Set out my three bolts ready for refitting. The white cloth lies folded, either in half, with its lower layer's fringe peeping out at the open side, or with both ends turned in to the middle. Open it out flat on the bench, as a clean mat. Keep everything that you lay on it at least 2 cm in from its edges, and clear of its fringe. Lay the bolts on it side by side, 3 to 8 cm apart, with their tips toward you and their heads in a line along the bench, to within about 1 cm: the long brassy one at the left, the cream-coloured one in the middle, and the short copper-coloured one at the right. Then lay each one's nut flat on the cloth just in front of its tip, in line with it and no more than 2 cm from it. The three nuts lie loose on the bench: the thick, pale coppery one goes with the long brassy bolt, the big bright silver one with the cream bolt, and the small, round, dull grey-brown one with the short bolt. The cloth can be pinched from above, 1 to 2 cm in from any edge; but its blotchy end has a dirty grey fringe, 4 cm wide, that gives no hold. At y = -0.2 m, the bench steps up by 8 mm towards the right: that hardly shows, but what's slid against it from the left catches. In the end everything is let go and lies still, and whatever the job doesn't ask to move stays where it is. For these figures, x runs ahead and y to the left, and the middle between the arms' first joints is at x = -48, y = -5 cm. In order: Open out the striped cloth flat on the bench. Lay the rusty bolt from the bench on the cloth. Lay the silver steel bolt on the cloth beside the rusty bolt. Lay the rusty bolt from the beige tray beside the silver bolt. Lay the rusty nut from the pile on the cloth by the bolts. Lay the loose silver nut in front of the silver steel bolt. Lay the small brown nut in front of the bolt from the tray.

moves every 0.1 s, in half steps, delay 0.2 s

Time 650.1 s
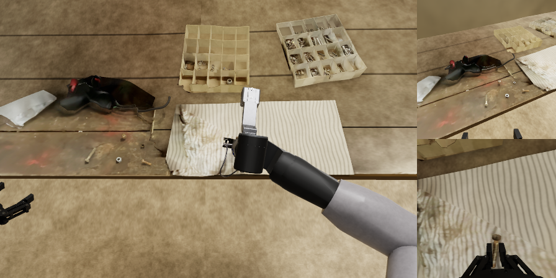C563 R515709353496588547598511487010e582647272 L395669308532558574592499460071e394672191

R454490510496490498500
R445492513494488496500
R427490512492484496500
R451490513496490498500
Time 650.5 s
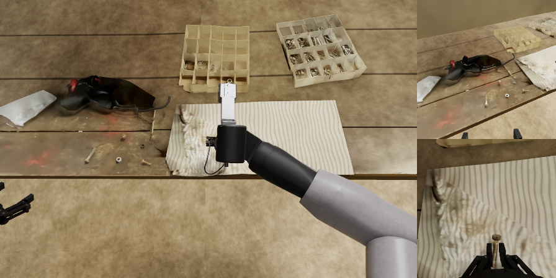C563 R504709354494591542600508496010e572645277 L395669308532558574592499460071e394672191

R467502514498494498500
R473516511498494498500
R470516508498492498500
R476514507498494498500
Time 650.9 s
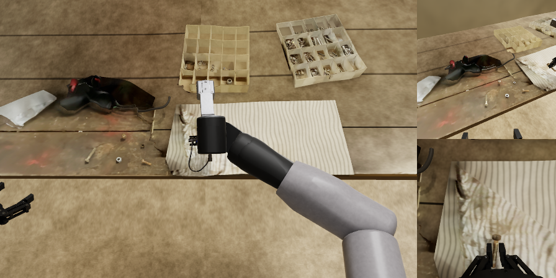C563 R494711355492592537600507503010e562644279 L395669308532558574592499460071e394672191

R482510507
R486506507500498500500
R490504507
R498506506
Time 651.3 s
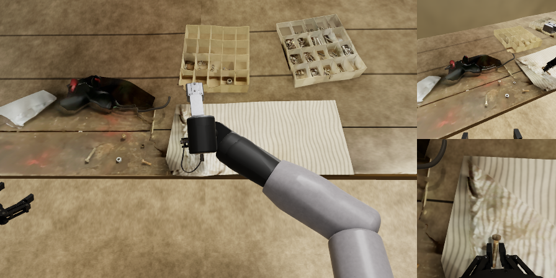C563 R490714355491593536600507507010e556644280 L395669308532558574592499460071e394672191

R502510504
R504512504
R504512506
R502506506
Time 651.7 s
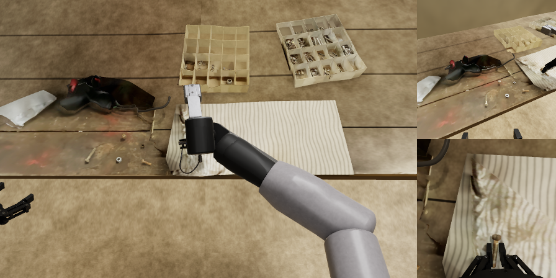C563 R489716355491593535600507507010e555645280 L395669308532558574592499460071e394672191

R502500504
R502498504
R502498504
R502498504
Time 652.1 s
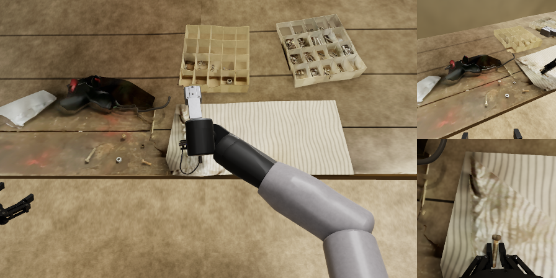C563 R489717356491593536600507507010e555645280 L395669308532558574592499460071e394672191

R502498504
R502498504
R502498504
R502498502
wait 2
R502486502500500500514
R502474500500498498510
R516438495500498500506
R532410490502496504500
R554428491504496506500
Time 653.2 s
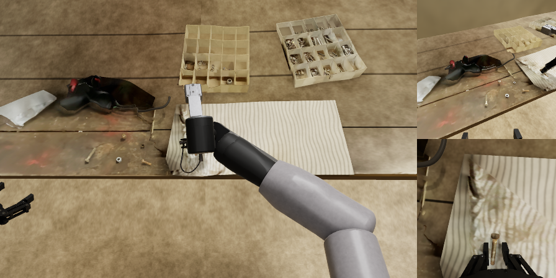C563 R490713354492594534600506507020e558644279 L395669308532558574592499460071e394672191

R565460486504496506500e583506481
R571480480502496504500e583514476
R543490484
R543492484502496502500
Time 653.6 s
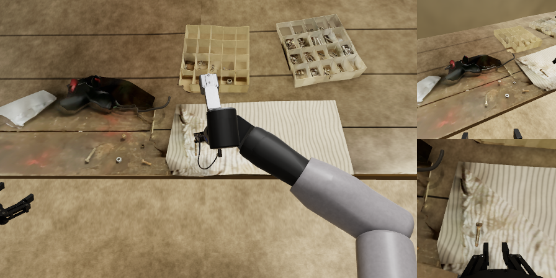C563 R502702352487592537599510510020e572642278 L395669308532558574592499460071e394672191

R553488479502494504500
R573486478502496506500
R545492486
R545492484502498502500
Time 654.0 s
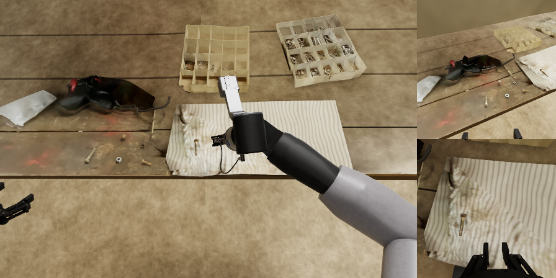C563 R513699349484591538598512513020e584643273 L395669308532558574592499460071e394672191

R553488477502494504500
R571486478502496506500
R547492485
R545492486502496502500
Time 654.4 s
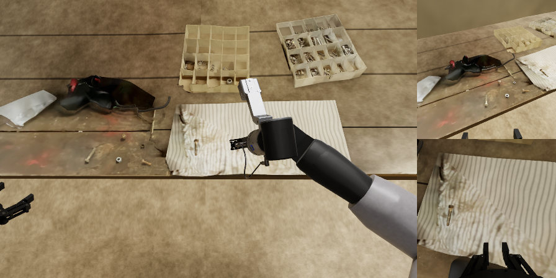C563 R524697345480590539598515516020e595642266 L395669308532558574592499460071e394672191

R553488479502494504500
R567486480502498504500
R547490485
R535492486502498502500
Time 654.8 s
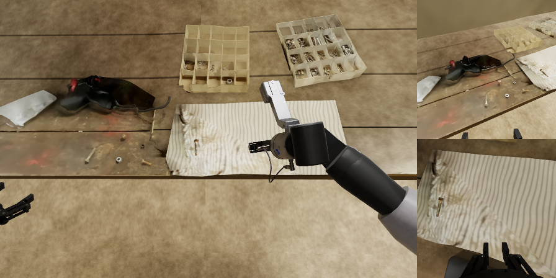C563 R534695342477589540597517518020e603641259 L395669308532558574592499460071e394672191

R531494486502496502500
R535494486502498502500
R527496489
R522496491500498502500
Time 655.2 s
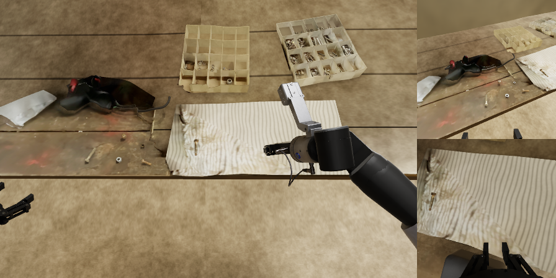C563 R541693340475588541596518520020e609639253 L395669308532558574592499460071e394672191

R516498493
R514498493
R512498491500498502500
R512496493
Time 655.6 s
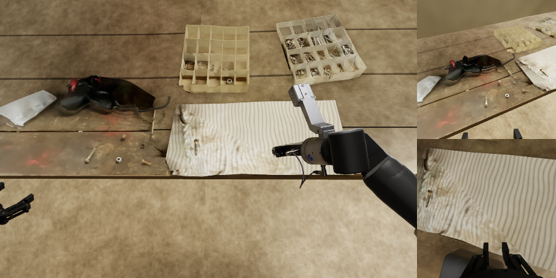C563 R545693339474588541596519521020e612638249 L395669308532558574592499460071e394672191

R514498493
R506498496
Re504488498
Re504488498
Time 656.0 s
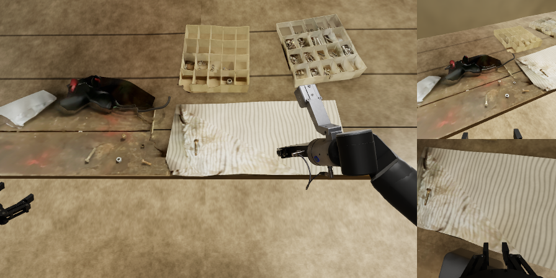C563 R547692338473587541596519521020e613638248 L395669308532558574592499460071e394672191

hold
hold
hold
hold
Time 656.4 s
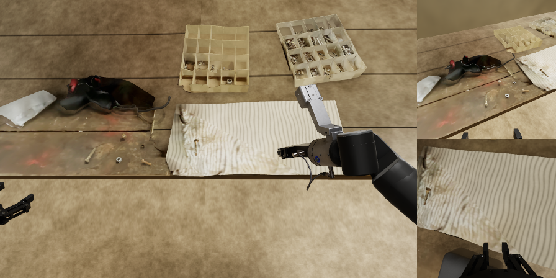C563 R547692338473587541596519521020e613637248 L395669308532558574592499460071e394671192

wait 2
L502508508496500502500
L507518516490500505500
L509522520488500505500
L507518516492502504500e472470504
L505518516492502504500e470466504
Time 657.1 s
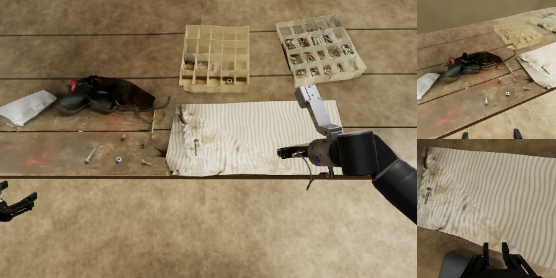C563 R547692338473587541596520521020e613636248 L396672310531563571592499461071e392670193

L505526516488500507500
L509524518486500505500
L509520520488502505500
L507520520490502507500
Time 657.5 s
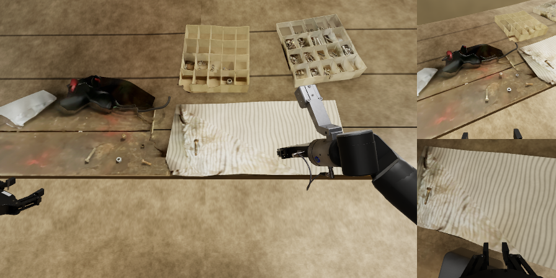C563 R547692338473587541596520521020e613636248 L397676313529569567592500461071e387665196

L507522520490500505500
L509520520488500505500
L509520520488502505500e475468527
L507520520490502507500e475466525
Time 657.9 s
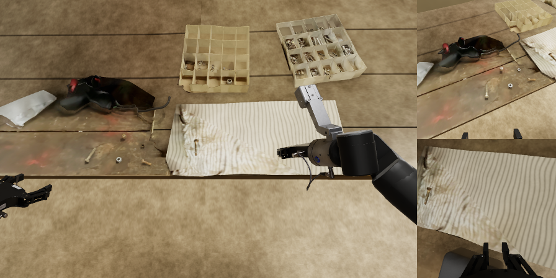C563 R547692338473587541596520521020e613636248 L399680317527575561592500460071e383662202

L503524518488500507500
L509522518488500505500
L507518520490502507500
L507518520490502507500
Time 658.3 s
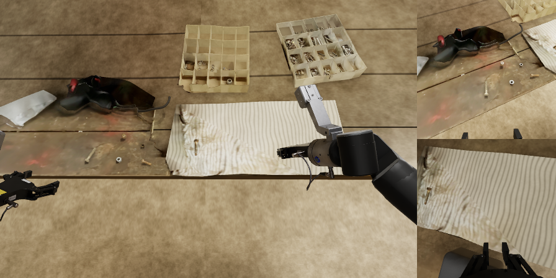C563 R547692338473587541596520521020e613636248 L400685321524580555592500460071e379656208

L505520520488500505500
L503522520488500507500
L503522520488500507500
L505520518488500507500
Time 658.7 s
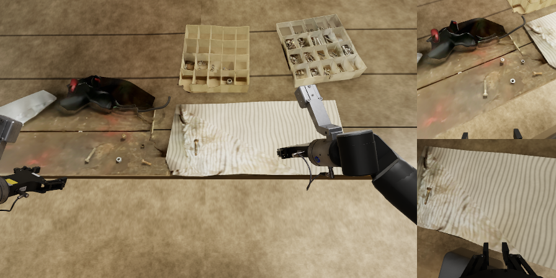C563 R547692338473587541596520521020e613636248 L402689325522585549591500459071e376650215

L501518518490500507500
L501516520490502507500
L505518522490502507500
L503516522490500507500
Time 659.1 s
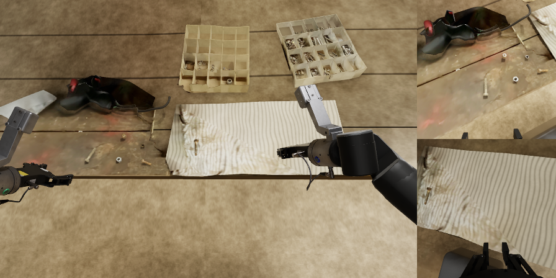C563 R547692338473587541596520521020e613636248 L404694328519589541591500458071e374643222

L503516522490500507500
L501514522490500507500
L503512522490500507500
L505514524490500507500
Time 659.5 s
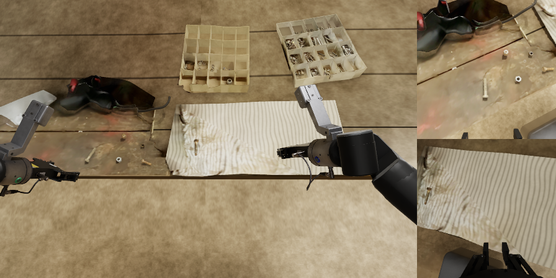C563 R547692338473587541596520521020e613636248 L405698332516593534591500458071e375637231

L505514524490500507500
L505514524490500505500
L503514522490502505500
L505514520492502504500
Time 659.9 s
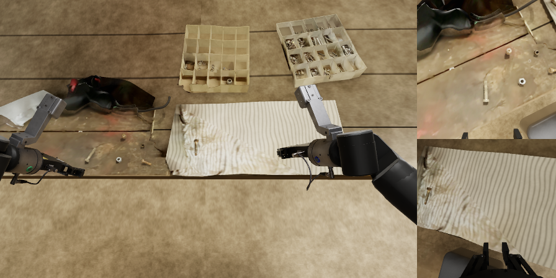C563 R547692338473587541596520521020e613636248 L406702336512595527591500458071e377632240

L505514518492500504500
L505512514492500504500
L503510512494500504500
L505510512494500504500
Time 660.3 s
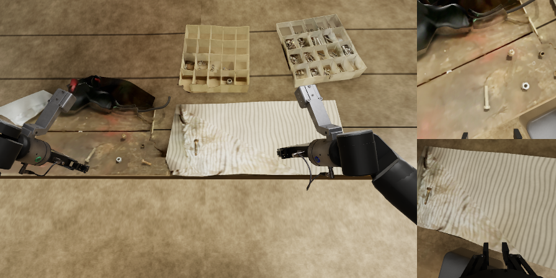C563 R547692338473587541596520521020e613636248 L407705339510597521590500457071e380630248

L505512510494500502500
L503508510494500502500
L501508510
L503506510496500502500
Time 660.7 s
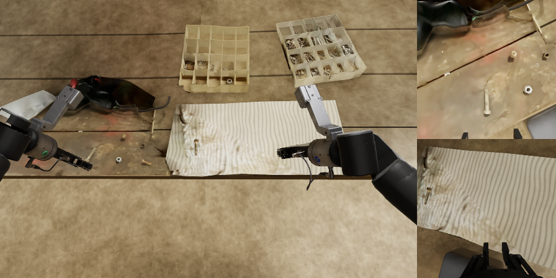C563 R547692338473587541596520521020e613636248 L408708341508598517590500457071e383628253

L502508508496502502500e513482519
L502506506496502502500e513478519
L498504506
L502504508498500502500
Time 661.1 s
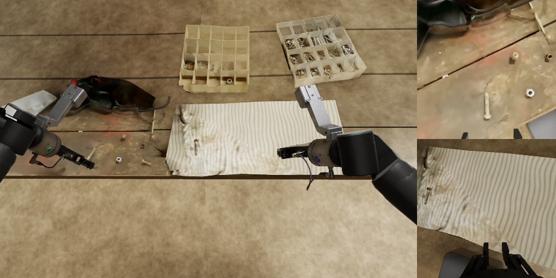C563 R547692338473587541596520521020e613636248 L408709342507599514590500457071e385626256

L504506508496500502500
L504508506e517482521
L500506506496500502500e517476519
L494504508496500504500
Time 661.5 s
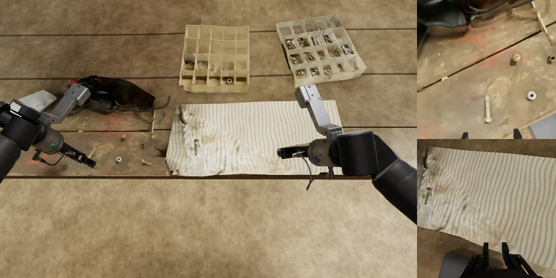C563 R547692338473587541596520521020e613636248 L410711343507599512590499457071e387624259

L501504510496500502500
L502506508
L500504504
Le508482508
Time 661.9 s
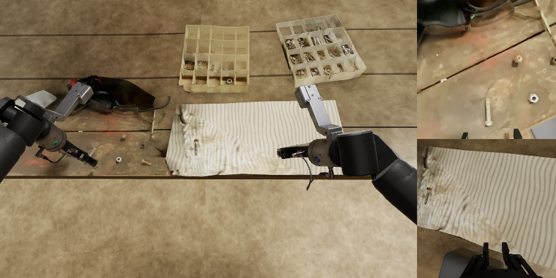C563 R547692338473587541596520521020e613636248 L409711345505599510590500457071e390621262

Le508482508
L494498502
hold
hold
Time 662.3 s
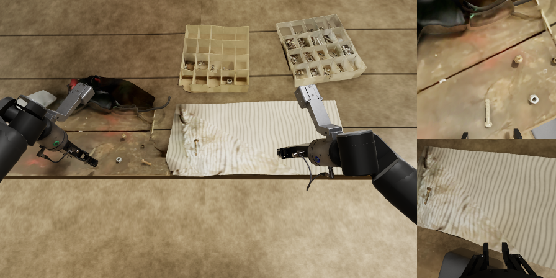C563 R547692338473587541596520521020e613636248 L409712344505599510590499457071e391620263

hold
hold
L502506504500500502460
L503510510500500502460
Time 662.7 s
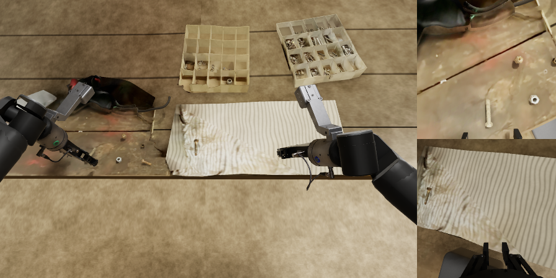C563 R547692338473587541596520521020e613636248 L409712345505599510590500457071e391620264

L504514508498502500468
L502514506498502500487
L502514506e515488513
L502514504e515486513
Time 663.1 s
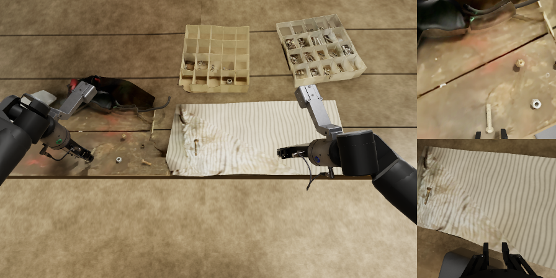C563 R547692338473587541596520521020e613636248 L410714347504599509590500456027e393620266

L496508506
L498506506
L502508506
L502510502
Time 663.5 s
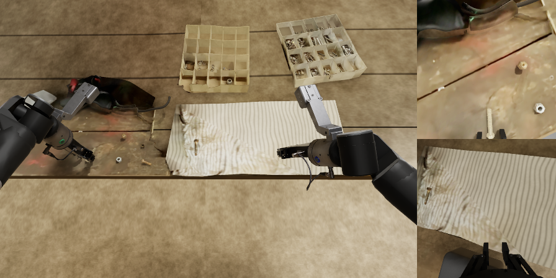C563 R547692338473587541596520521020e613636248 L410716348504599510590501456027e396619268

L502510502e511490509
L502510502e513490509
L498506504
L500506506
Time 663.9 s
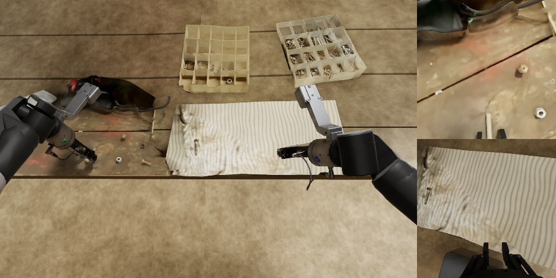C563 R547692338473587541596520521020e613636248 L411718348504599509590500456027e397619269

L502508504
L502510502
L502510502
L502506500
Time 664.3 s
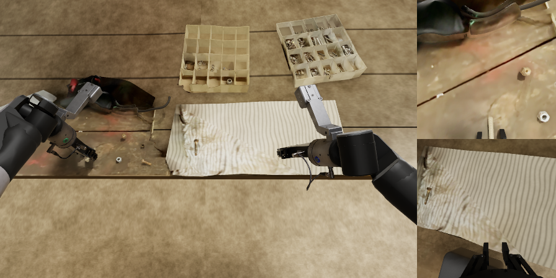C563 R547692338473587541596520521020e613636248 L411719350504599509590501456027e399619270

hold
L502504498
L502504498
L502504498
L500504498
L500504498
L500504498
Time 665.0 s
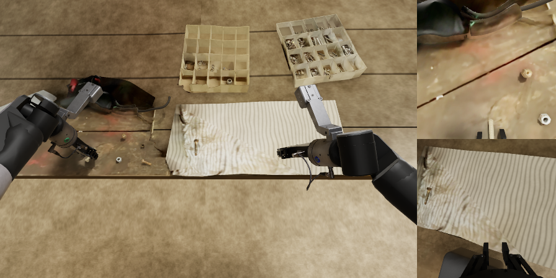C563 R547692338473587541596520521020e613636248 L411719350504599510590500456026e399619271

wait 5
L500504498500502500494
L500506498500502500494
L498506496500500500489
L496504496500500502489
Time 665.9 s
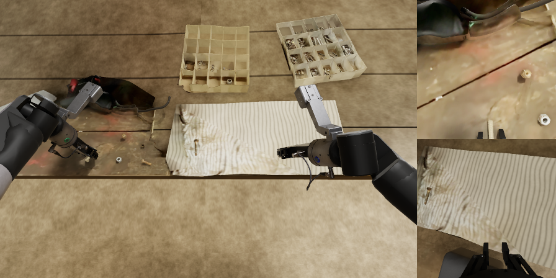C563 R547692338473587541596520521020e613636248 L411719350505599510590500456021e399619271

L496502498500500502491
L494502498500500500493
L494502498500500500494
L494500498500498500494
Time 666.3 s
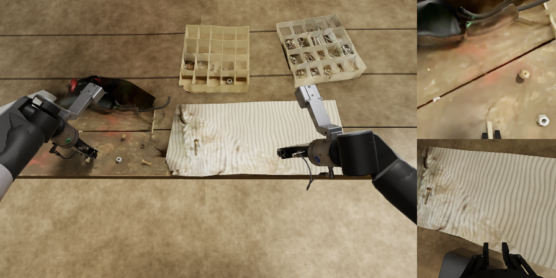C563 R547692338473587541596520521020e613636248 L412720350505599510589500455011e399619271

L496500498498498502495
L496500498498500502504
hold
hold
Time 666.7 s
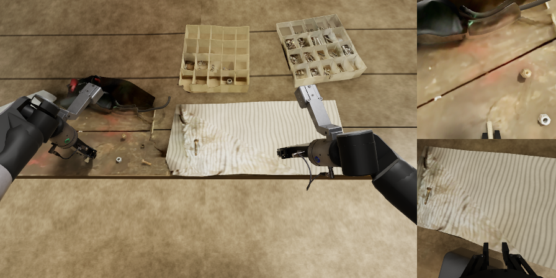C563 R547692338473587541596520521020e613636248 L411720350504599509590500456011e399619271

hold
L500488500
L500476500
L502474502
L512474505502506498500
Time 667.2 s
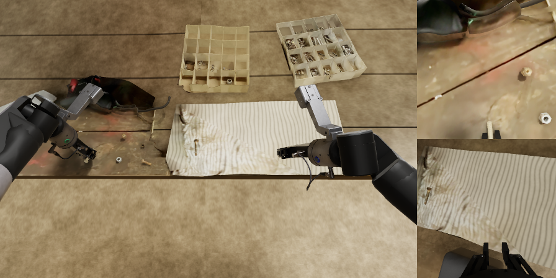C563 R547692338473587541596520521020e613636248 L411719349504600508590501456011e399619271

L520474505502514500500
L524470507504518500500
L526470507504518500500
L520478507502512500500
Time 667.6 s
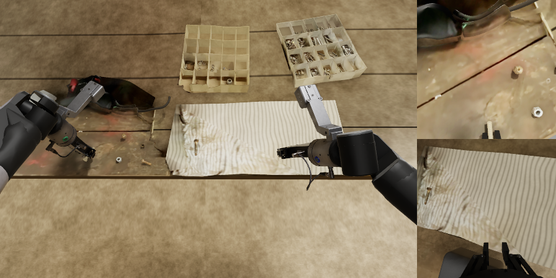C563 R547692338473587541596520521020e613636248 L413715349504600509586501449011e399616270

L522484507502516500500
L530488506502522500500
L536488506502526500500
L526490507502518500500
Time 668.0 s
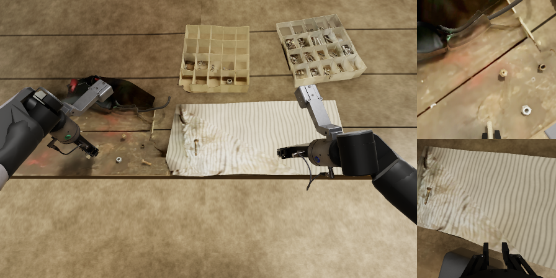C563 R547692338473587541596520521020e613636248 L417713349505599509579502439011e400614271

L526490507502516502500e500504500
L530492506504522502500e500506502
L542494504502526498500
L526494503502516500500
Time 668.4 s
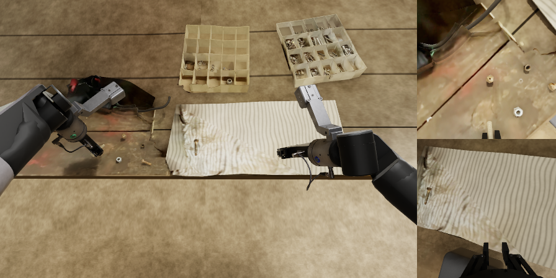C563 R547692338473587541596520521020e613636248 L422712350504599510569504428011e401613271

L526492505502516500500
L530492506502522500500
L534492506502526502500e504506504
L526492505502518502500e500510502
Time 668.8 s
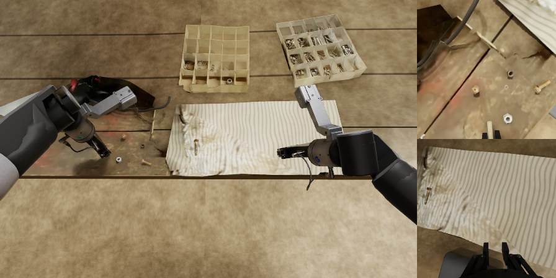C563 R547692338473587541596520521020e613636248 L426712350505599510558505419011e402613272

L532494504502516498500
L532494504502522500500
L536494504502526500500
L526492505502518500500
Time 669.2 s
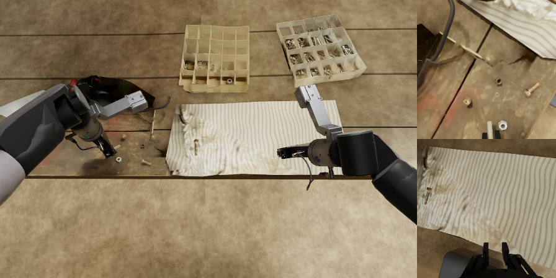C563 R547692338473587541596520521020e613636248 L431712350505599510546506411011e403614273

L524492505502516500500
L530492504502522502500
L536492504504526502500e506504506
L526492505502518500500e502508502
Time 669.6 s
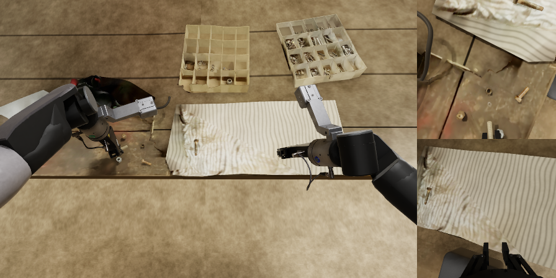C563 R547692338473587541596520521020e613636248 L436712351506599510532508406011e405613274

L528494502502516498500
L528494506502522500500
L538492506502526500500
L524492505502516502500
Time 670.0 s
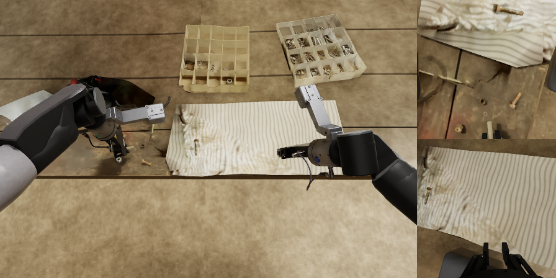C563 R547692338473587541596520521020e613636248 L441712351507599510518509402011e406614275

L522492505502516502500
L530492504504524502500
L536492506504526502500
L524494505502516500500
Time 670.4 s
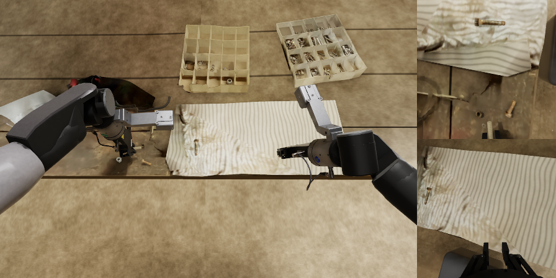C563 R547692338473587541596520521020e613636248 L445712351507599511503511401011e409614276

L524492505502516502500e506506504
L526492505502522502500
L540494504502526498500
L526494505502516500500
